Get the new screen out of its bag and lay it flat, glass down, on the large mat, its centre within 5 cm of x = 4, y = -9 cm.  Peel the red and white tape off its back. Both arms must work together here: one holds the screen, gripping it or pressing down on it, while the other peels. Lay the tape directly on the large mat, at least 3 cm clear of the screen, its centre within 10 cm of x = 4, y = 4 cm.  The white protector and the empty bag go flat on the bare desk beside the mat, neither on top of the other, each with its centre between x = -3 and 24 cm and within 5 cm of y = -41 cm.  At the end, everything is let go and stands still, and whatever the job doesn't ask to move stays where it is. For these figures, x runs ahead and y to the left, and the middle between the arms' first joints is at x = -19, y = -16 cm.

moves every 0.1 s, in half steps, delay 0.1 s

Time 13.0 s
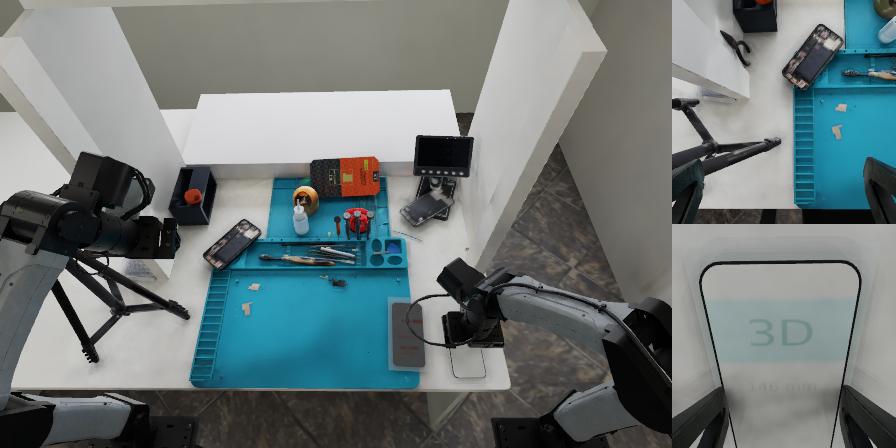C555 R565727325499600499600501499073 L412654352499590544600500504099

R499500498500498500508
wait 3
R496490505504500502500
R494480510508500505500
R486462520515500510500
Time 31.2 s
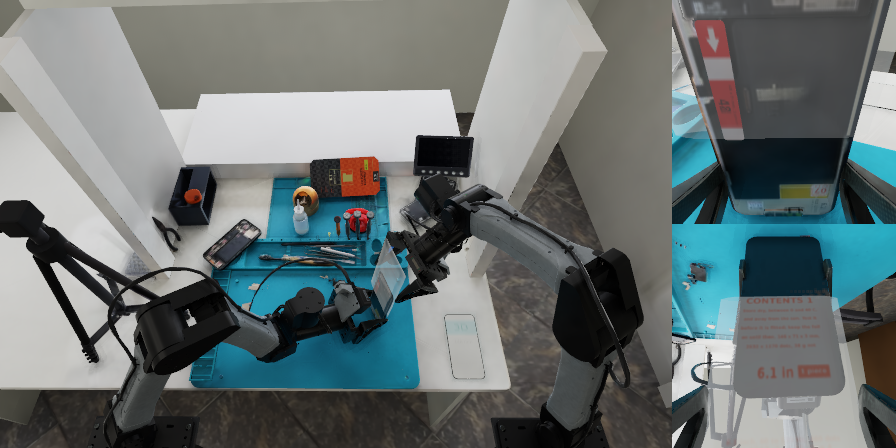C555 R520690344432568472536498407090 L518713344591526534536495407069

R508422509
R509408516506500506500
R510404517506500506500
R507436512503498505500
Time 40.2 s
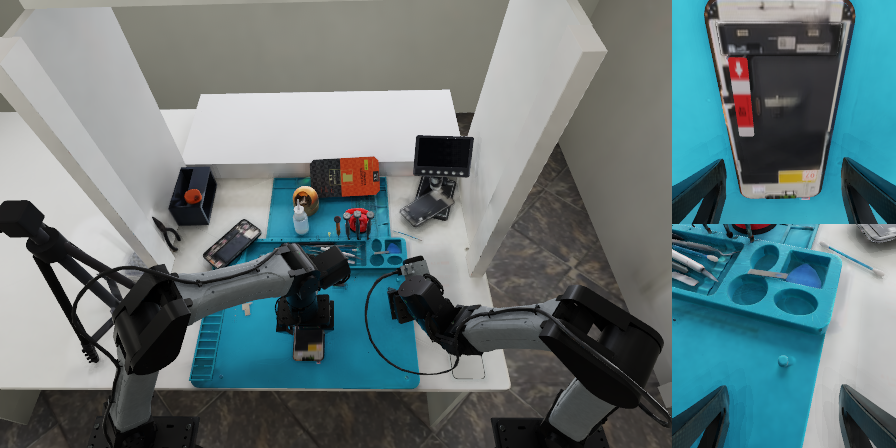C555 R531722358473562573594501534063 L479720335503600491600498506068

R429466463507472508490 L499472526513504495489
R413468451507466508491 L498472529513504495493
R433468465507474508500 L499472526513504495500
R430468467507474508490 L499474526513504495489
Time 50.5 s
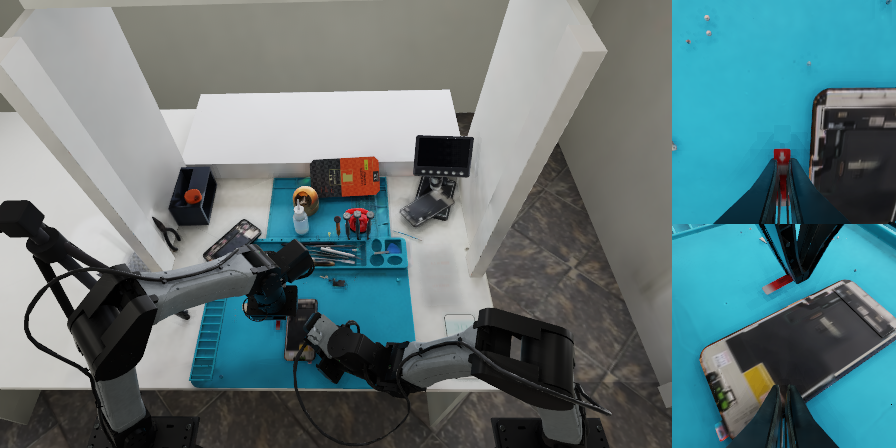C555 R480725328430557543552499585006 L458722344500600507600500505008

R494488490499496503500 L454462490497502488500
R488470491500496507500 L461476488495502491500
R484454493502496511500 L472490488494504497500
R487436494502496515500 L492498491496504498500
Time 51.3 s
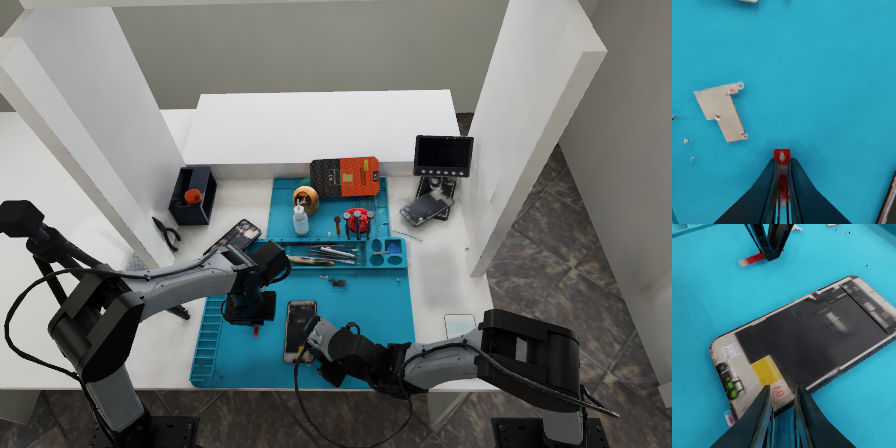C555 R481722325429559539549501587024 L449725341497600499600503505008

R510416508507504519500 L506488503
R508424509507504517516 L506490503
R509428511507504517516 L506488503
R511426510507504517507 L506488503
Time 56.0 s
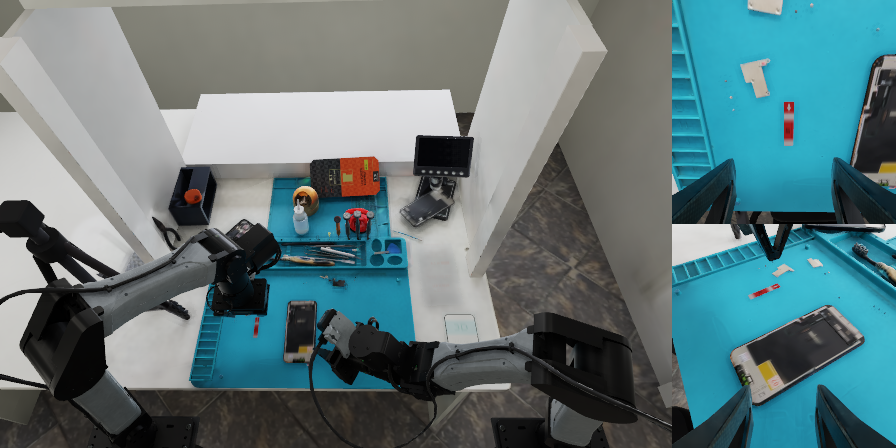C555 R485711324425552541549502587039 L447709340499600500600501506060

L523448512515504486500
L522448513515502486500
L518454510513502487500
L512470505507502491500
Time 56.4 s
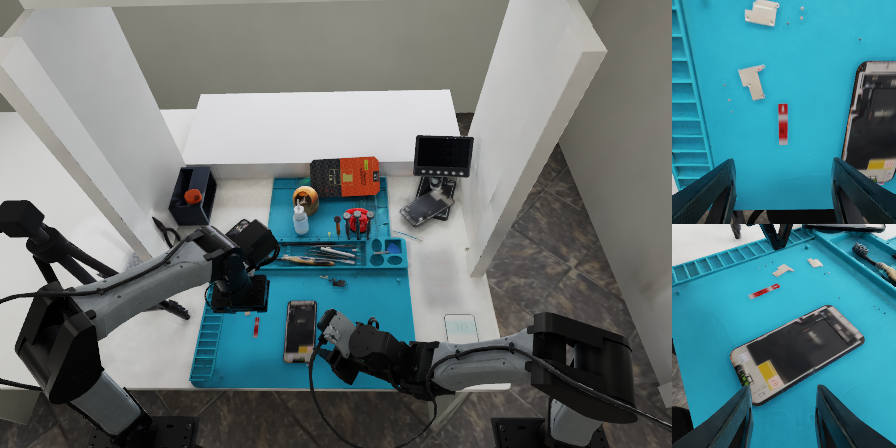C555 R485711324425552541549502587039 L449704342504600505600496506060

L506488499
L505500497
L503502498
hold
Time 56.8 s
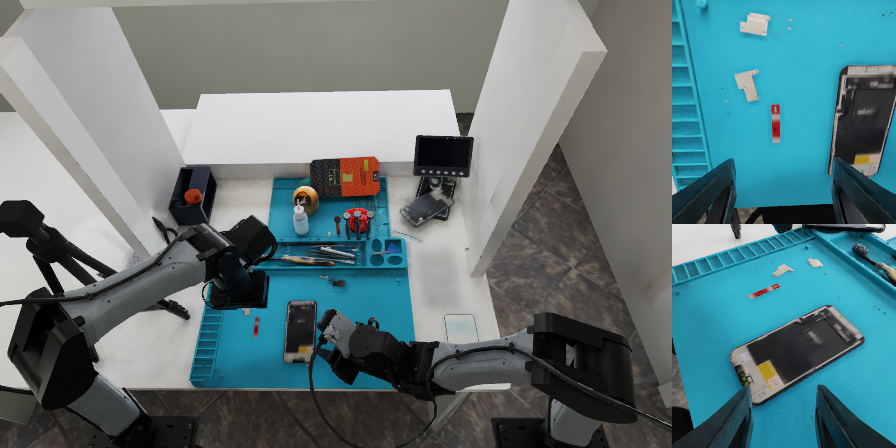C555 R485711324425552541549502587039 L450702342505600506600494505060

hold
hold
hold
hold
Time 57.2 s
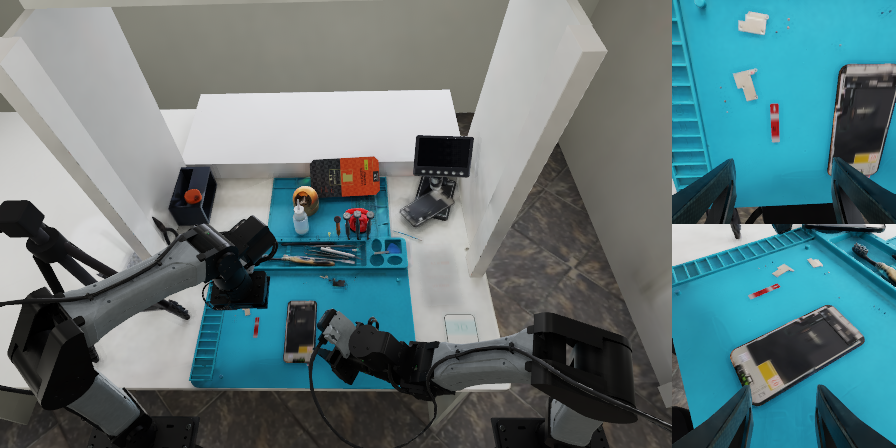C555 R485711325425552541549502587039 L450702342505600506600494505060

hold
hold
hold
hold
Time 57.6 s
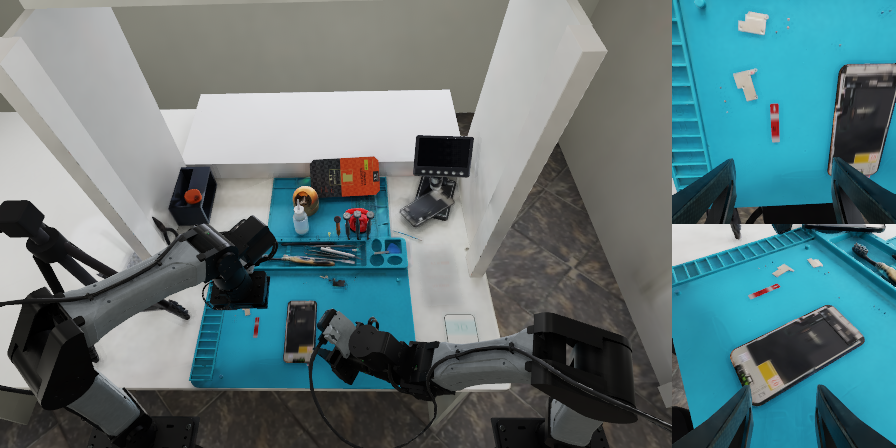C555 R485711325425552541549502587039 L450702342505600506600494505060

hold
hold
hold
hold
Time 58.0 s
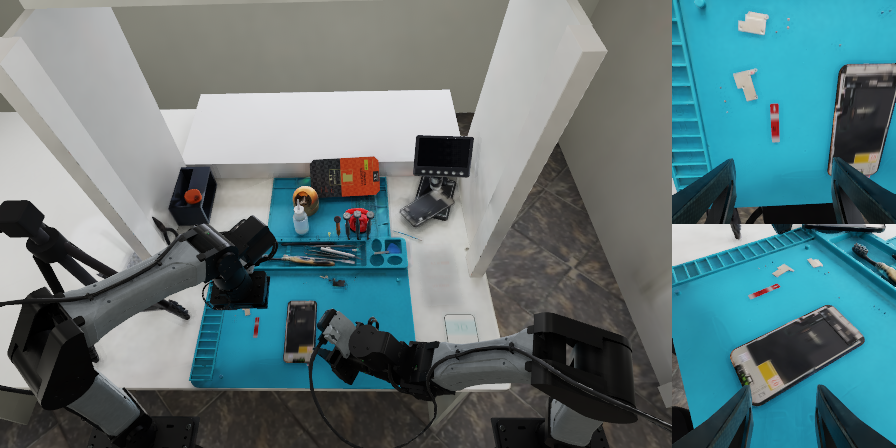C555 R485711325425552541549502587039 L450702342505600506600494505060

done
